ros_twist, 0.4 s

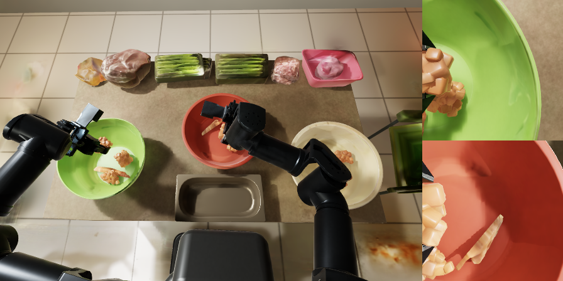R 510 -14 107, 5 22 -97, 98 -20 0, 65. L 422 461 130, 21 -11 -97, -49 -87 -1, 43. Camera 147 7 947, 37 4 -93, 6 -100 -2

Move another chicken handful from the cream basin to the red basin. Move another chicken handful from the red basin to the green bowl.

right_twist: {linear: {x: 0.003, y: 0.073, z: -0.090}, angular: {x: 0.00, y: -0.01, z: -0.05}}
right_gripper: {position: 0.057}
left_twist: {linear: {x: -0.006, y: 0.073, z: -0.109}, angular: {x: 0.00, y: 0.01, z: -0.17}}
left_gripper: {position: 0.036}
